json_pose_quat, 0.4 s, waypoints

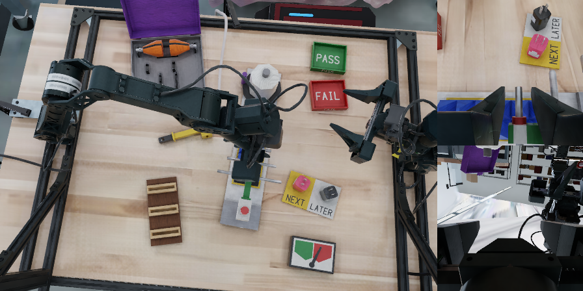R 56 -224 193, 32 95 3, -94 32 -8, 80. L -30 -71 122, -6 -58 -81, -99 10 0, 26. Camera -258 27 964, 26 2 -97, 8 -100 0
{"right": {"position": [0.056, -0.224, 0.193], "rotation": [0.600, -0.426, 0.549, 0.396], "gripper": 0.080}, "left": {"position": [-0.030, -0.071, 0.122], "rotation": [0.228, 0.638, -0.706, 0.207], "gripper": 0.026}}

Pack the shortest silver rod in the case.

{"left": {"position": [-0.030, -0.072, 0.121], "rotation": [0.227, 0.638, -0.706, 0.205], "gripper": 0.007}}
